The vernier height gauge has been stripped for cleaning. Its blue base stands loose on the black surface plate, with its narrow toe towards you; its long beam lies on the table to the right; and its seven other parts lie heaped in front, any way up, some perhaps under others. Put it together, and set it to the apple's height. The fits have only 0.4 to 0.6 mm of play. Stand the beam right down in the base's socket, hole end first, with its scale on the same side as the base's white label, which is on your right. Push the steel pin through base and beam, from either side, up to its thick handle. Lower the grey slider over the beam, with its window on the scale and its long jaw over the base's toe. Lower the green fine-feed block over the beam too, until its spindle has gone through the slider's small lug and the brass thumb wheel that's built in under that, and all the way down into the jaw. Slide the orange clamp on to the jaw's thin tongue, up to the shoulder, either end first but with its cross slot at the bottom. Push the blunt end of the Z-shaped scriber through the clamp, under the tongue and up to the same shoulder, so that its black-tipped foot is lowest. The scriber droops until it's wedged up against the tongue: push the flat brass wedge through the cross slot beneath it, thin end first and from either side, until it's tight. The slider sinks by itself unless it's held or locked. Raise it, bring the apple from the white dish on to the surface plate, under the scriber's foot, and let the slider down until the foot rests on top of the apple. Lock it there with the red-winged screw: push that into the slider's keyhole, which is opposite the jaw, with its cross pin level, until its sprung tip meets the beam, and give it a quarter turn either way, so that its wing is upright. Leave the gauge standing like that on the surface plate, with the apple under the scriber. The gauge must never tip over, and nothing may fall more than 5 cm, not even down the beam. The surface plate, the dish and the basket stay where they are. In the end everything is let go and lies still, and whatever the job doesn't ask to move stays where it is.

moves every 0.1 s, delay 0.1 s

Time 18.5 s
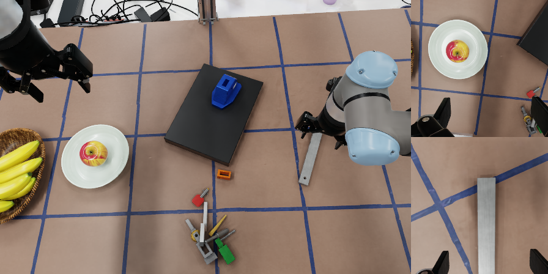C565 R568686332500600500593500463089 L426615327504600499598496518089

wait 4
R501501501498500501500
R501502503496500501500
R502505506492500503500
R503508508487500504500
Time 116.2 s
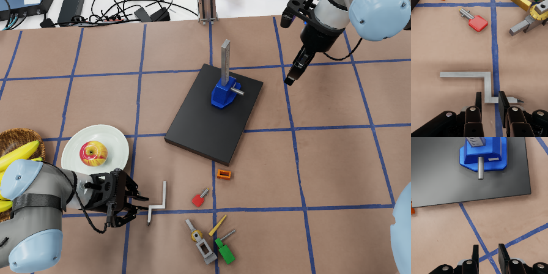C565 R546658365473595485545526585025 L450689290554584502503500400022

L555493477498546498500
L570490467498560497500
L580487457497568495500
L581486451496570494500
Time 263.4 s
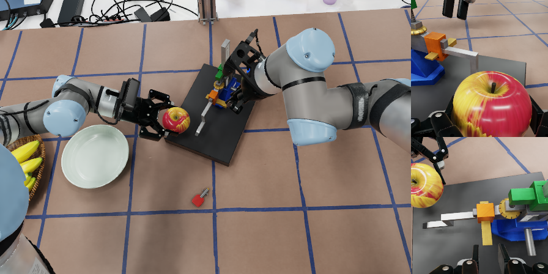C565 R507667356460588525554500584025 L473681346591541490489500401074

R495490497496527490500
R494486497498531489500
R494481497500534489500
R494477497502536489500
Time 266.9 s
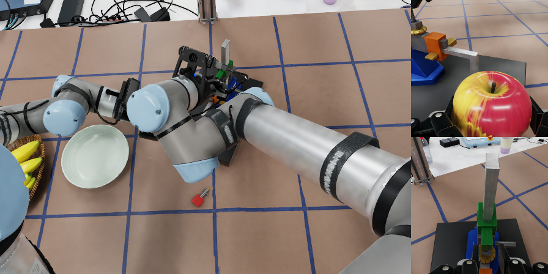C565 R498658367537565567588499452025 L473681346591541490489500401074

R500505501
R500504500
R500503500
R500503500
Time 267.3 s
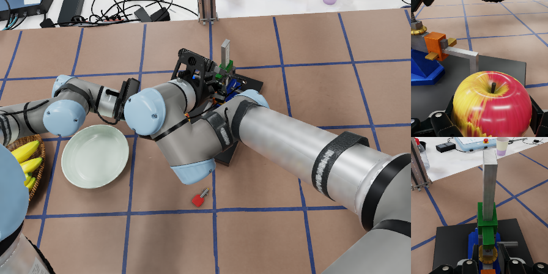C565 R498659367538564567587500450025 L473681346591541490489500401074

hold
hold
hold
hold
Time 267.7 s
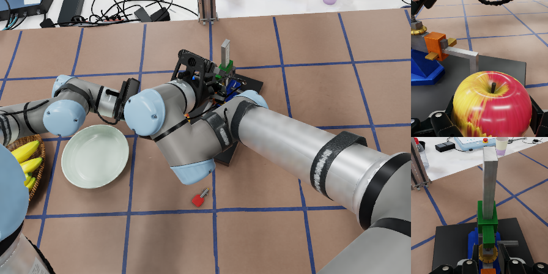C565 R497660367539564567587500450025 L473681346591541490489500401074

hold
R503502504500499500521
R505505507500499500521
R507508511501500500521
R509511513501500500521
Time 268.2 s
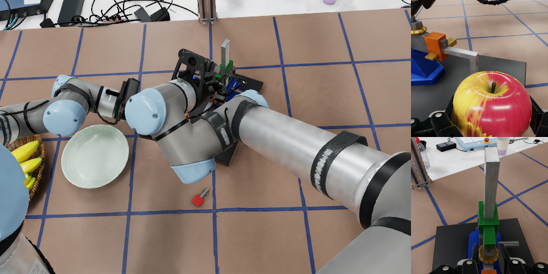C565 R498660368538564567587500451039 L473681346591541490489500401074

R510513514501500500507
R510514515
R510515516
R510516517
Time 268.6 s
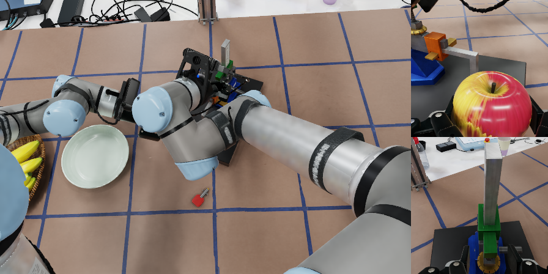C565 R500663371538563567587500451046 L473681346591541490489500401074

R510516517
R508513514
R507510511
R505507508
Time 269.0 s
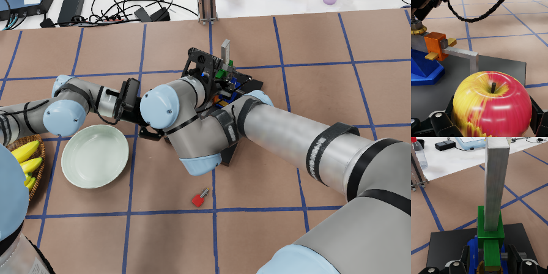C565 R502667375538563568587500451046 L473681346591541490489500401074

R504505506
R503504505
R502503504
R502503504
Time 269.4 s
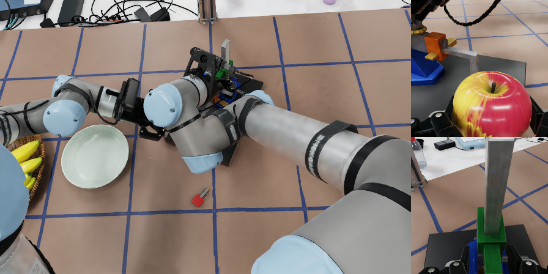C565 R503668376538563568587500451046 L473681346591541490489500401073

R502502503
R501501502
R501501501500500500460
R501500501500500500460
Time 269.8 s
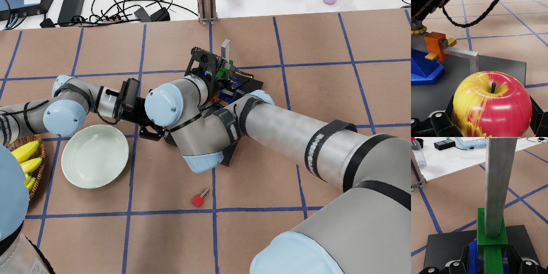C565 R503668377538563568587500451046 L473681346591541490489500401073

R501500501500500500460
hold
R500500501500501500469
R500500500500501500473
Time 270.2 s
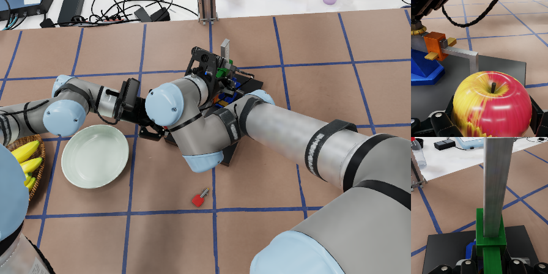C565 R503668377538563568587500451027 L473681346591541490489500401073

R500500500500501500473
R500500500500500500473
hold
hold
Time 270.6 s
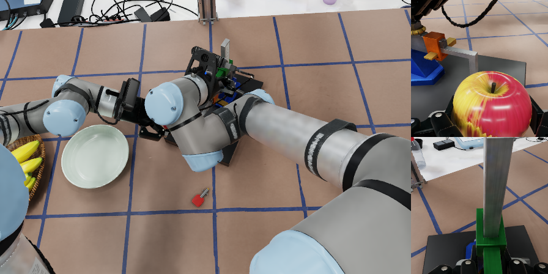C565 R503668377538563567587500451027 L473681346591541490489500401073

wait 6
R500498499
R500496499
R500490499
R500484499
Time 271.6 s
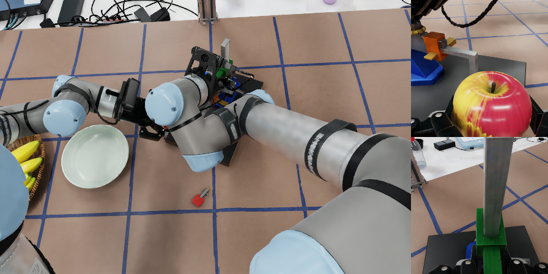C565 R503668377538563567587500451027 L473681346591541490489500401073

R500478500
R500476501
R500474501
R500473501
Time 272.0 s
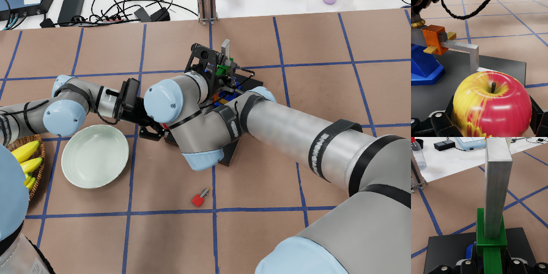C565 R503665377538564567587500451027 L473681346591541490489500401073

R500472501
R500474501
R500479501
R500484501
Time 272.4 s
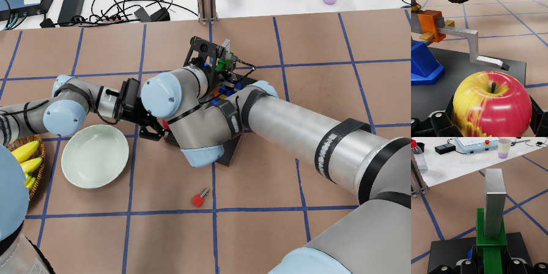C565 R503660377538564567587500451027 L473681346591541490489500401073

R500489501
R500492501
R500494501
R500496501
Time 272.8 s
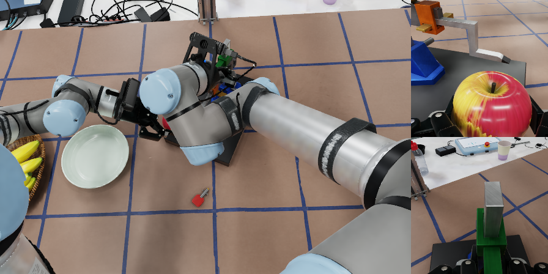C565 R503657377538564567587500451027 L473681346591541490489500401073

hold
hold
hold
hold
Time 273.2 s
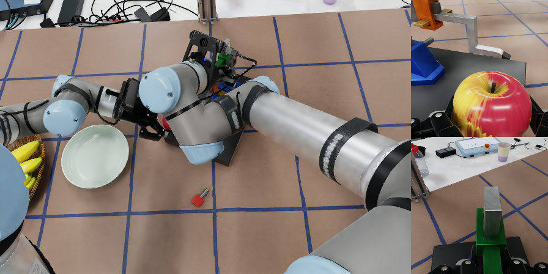C565 R503656377538563568587500451027 L473681346591541490489500401073

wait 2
R499502499
R499502499
R499502499
R500502499
R500502499 L505503500
R500502499 L510507499
R500502499 L515510498
L518512498
L519512498
L516510498
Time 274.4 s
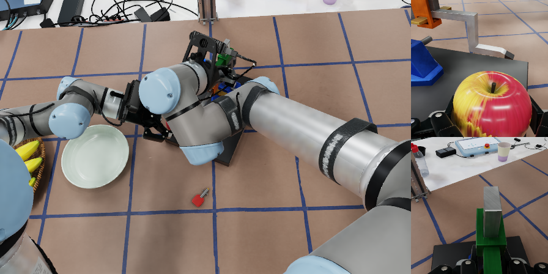C565 R503657377538563567587500451027 L476683346591541490489500401073

L516507498
L516504498
L516503498
L516502498
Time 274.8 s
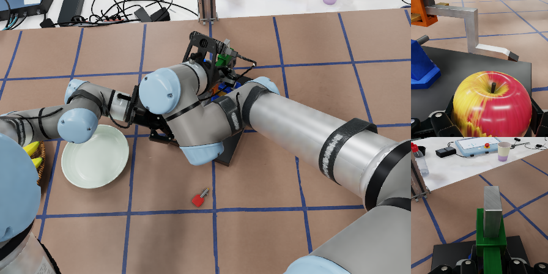C565 R503657377538563567587500451027 L479685345591541490489500401073

L516501498
L515501498
L513500498
L512500498
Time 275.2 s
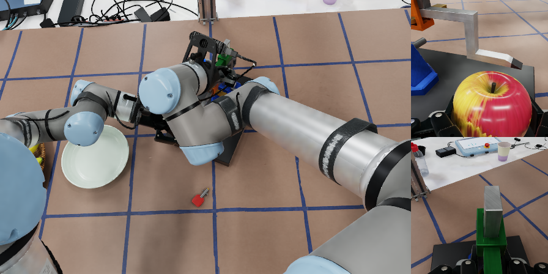C565 R503657377538563567587500451027 L483685345591541490489500401073

L511500498
L510500498
L509500499
L508500499
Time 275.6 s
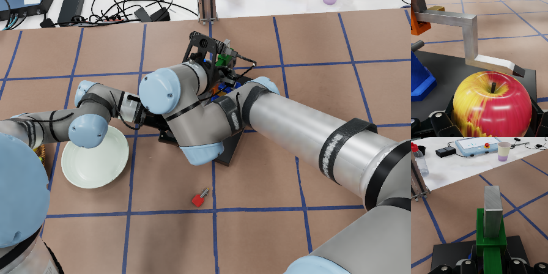C565 R503657377538563567587500451027 L485685345591541490489500401073

L507500499
L507500499
L506500499
L506500499
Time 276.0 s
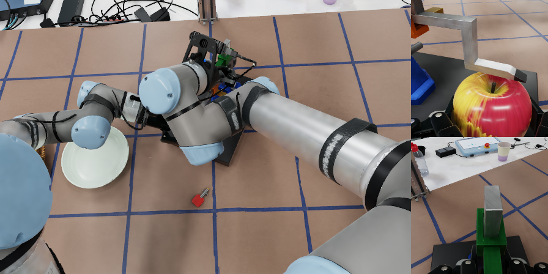C565 R503657377538563567587500451027 L487685344591541490489500401073

L505500499
L505500499
L505500499
L505500499
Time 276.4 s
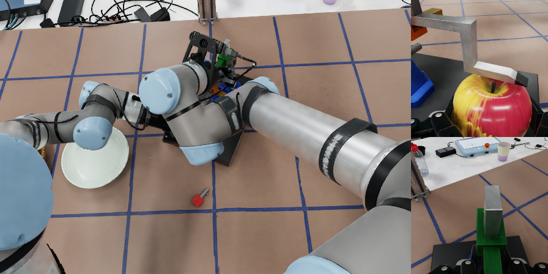C565 R503657377538563567587500451027 L488685344591541490489500401073

L505500500
L504501500
L502502500
L502502500
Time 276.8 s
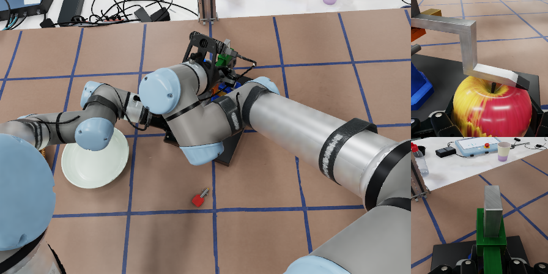C565 R503657377538563567587500451027 L489685344591541490489500401073

L501503500
L501503500
L501502500
hold
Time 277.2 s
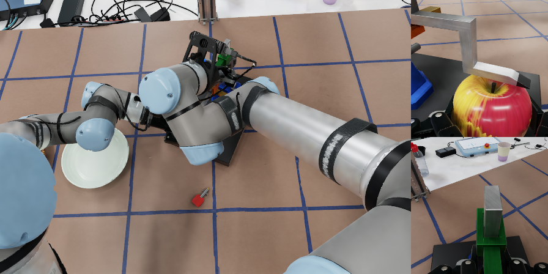C565 R503657377538563567587500451027 L489686344591541490489500401073

hold
hold
hold
L500500500500501499516
L500500500500501499516
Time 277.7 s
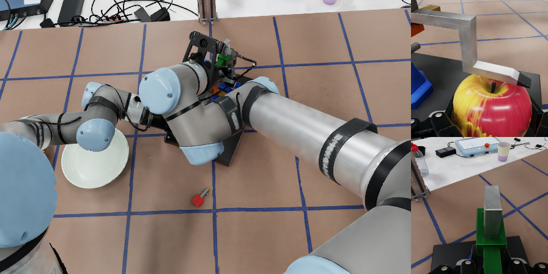C565 R503657377538563567587500451027 L489686344591541490489500401073

L500500500500501500516
L499500500500500500516
L494497501500500500516
L489495502
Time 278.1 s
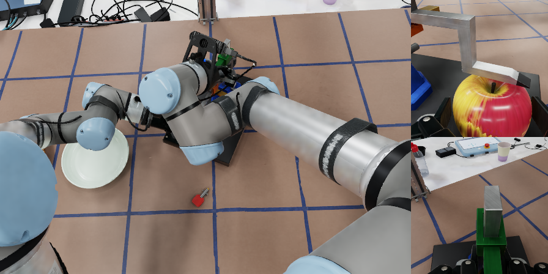C565 R503657377538563567587500451027 L489686344591540489489500401089

L484493502
L482491503
L482491503
L483491503
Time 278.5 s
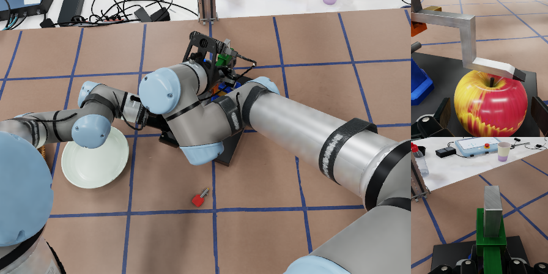C565 R503657377538563567587500451027 L486685344591540489489499401089

L486493503
L487493503
L488494502
L489494502
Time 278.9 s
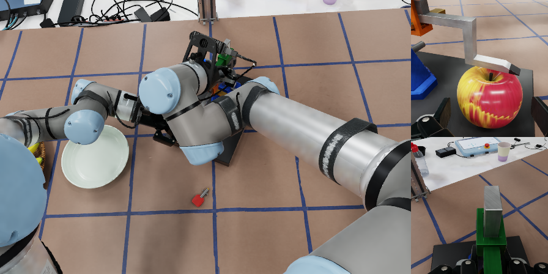C565 R503657377538563567587500451027 L483684345591540489488499401089

L490494502
L491494502
L491495502
L492495502
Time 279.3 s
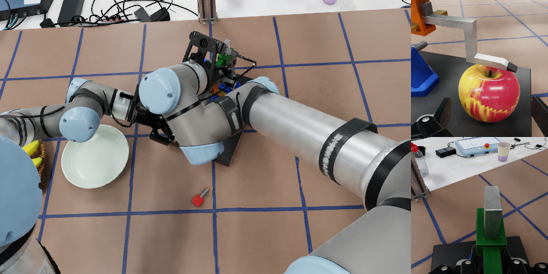C565 R503657377538563567587500451027 L481683345591540489488499401089

L492495502
L493496501
L494496501
L494496501
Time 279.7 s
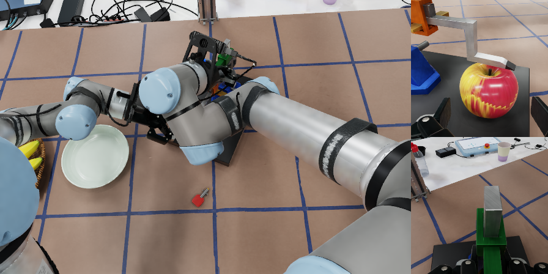C565 R503657377538563567587500451027 L479682345591540489489499401089

L495496501
L495496501
L495497501
L495497502
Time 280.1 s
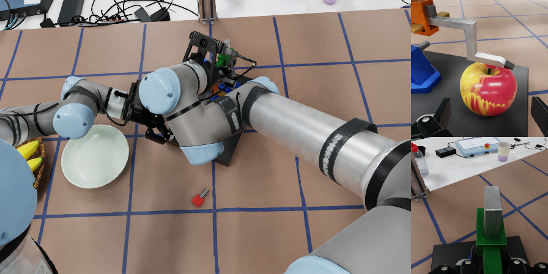C565 R503657377538563567587500451027 L478682345591540489489499401089

L495497502
L496497502
L496497501
L496497501
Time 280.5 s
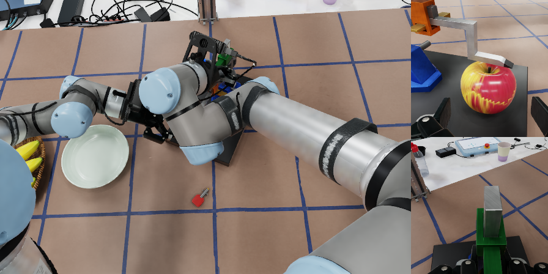C565 R503657377538563567587500451027 L477681346591540489489499401089

L495497501
L496497501
L497497501
L498498501
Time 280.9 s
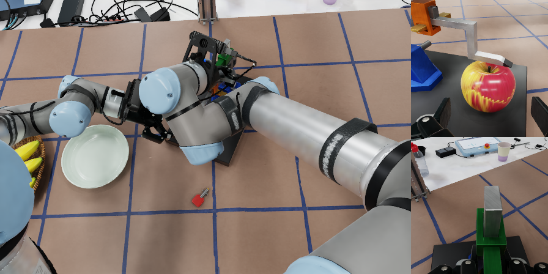C565 R503657377538563567587500451027 L476681346591540489489499401089

L498498501
L499498501
hold
hold
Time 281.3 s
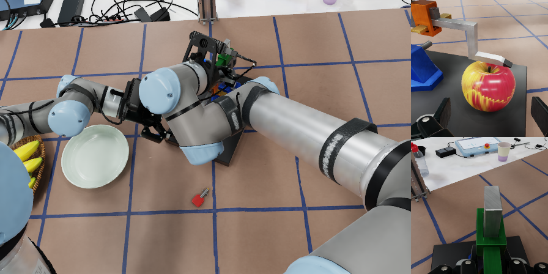C565 R503657377538563567587500451027 L476680346591540489489500401089

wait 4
R500501500
R500502500
R500503500
R500504500
R500505500
R500506500
R500508500
